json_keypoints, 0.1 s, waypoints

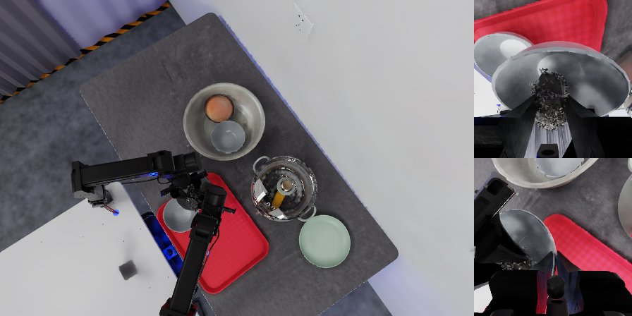R 370 41 182, 19 42 -89, 62 -75 -22, 5. L 319 84 172, -3 -48 -88, 98 -18 7, 34. Camera 394 -107 1300, 11 18 -98, 82 -57 -1
{"right": {"points": [346.6, -9.8, 288.2, 361.9, 50.1, 184.6, 377.5, 31.3, 179.0]}, "left": {"points": [322.0, 141.8, 276.8, 345.4, 79.0, 173.6, 292.0, 89.1, 169.8]}}

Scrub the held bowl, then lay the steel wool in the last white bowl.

{"right": {"points": [349.9, -25.4, 277.2, 366.0, 33.9, 173.6, 378.6, 19.0, 169.0]}, "left": {"points": [337.3, 169.2, 328.7, 356.0, 123.7, 218.8, 336.4, 126.8, 216.0]}}
